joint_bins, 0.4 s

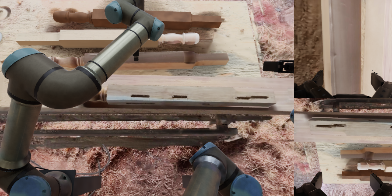R joints 44 -126 110 -96 -70 -41, 377 -438 426, 49 0 -87, 1 100 0, 87. L joints 55 -41 54 -83 -103 -122, 620 18 84, -41 0 -91, -91 1 41, 88. Camera 65 -20 1008, 33 -1 -94, -1 -100 1

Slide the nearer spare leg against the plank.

128 128 128 128 128 128 254 128 128 130 126 128 128 255
